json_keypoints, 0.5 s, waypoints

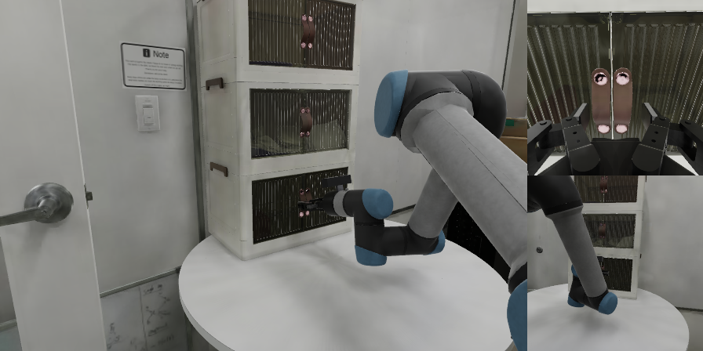R 818 -168 153, 97 -3 -26, -3 -100 0, 60. Camera 38 497 471, 83 -52 -21, -53 -85 -1
{"arm": {"points": [701.9, -164.9, 183.5, 819.1, -128.7, 152.7, 816.7, -208.1, 152.8]}}

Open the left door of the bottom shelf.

{"arm": {"points": [684.1, -158.7, 184.4, 800.6, -136.4, 152.6, 798.9, -188.6, 152.8]}}
